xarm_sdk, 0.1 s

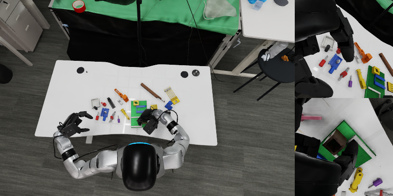R 200 -36 40, -46 -12 -88, 22 94 -25, 93, tips -4 30 134, -7 141 128, -42 45 65. L 189 286 209, -8 -71 -70, -98 18 -7, 52, tips 11 -54 128, 9 -116 134, -36 -43 60. Camera -3 -33 1091, 36 0 -93, -2 -100 0
right.set_servo_cartesian([200.4, -36.4, 40.2, -164.4, -23.9, 160.6])
right.set_gripper_position(788)
right.move_thumb(-3.7, 29.7, 133.5)
right.move_index(-7.0, 140.7, 128.1)
right.move_middle(-42.4, 45.3, 64.5)
left.set_servo_cartesian([189.5, 285.5, 209.2, -174.3, -45.4, -104.4])
left.set_gripper_position(459)
left.move_thumb(10.7, -54.1, 128.3)
left.move_index(9.5, -116.0, 134.1)
left.move_middle(-36.3, -42.7, 60.5)

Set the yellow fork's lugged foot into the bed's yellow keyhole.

right.set_servo_cartesian([166.8, -34.5, 36.8, -163.1, -25.6, 161.8])
right.set_gripper_position(823)
right.move_thumb(-3.5, 30.6, 133.7)
right.move_index(-6.9, 140.4, 128.2)
left.set_servo_cartesian([189.6, 285.7, 209.4, -174.3, -45.3, -104.4])
left.set_gripper_position(426)
left.move_thumb(10.7, -54.0, 128.3)
left.move_index(9.5, -116.2, 134.1)
